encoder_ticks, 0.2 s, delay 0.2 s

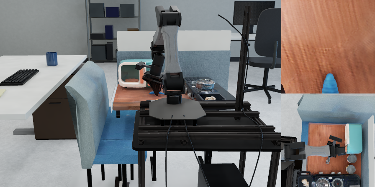R joints 6 113 68 -39 -14 -67, 345 39 14, 7 25 -97, 96 -28 -1, 41. Camera -1112 144 446, 96 -1 -29, -1 -100 0
2119,3336,2823,1601,1890,1290,41

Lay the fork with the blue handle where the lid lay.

2100,3267,2846,1531,1893,1310,39
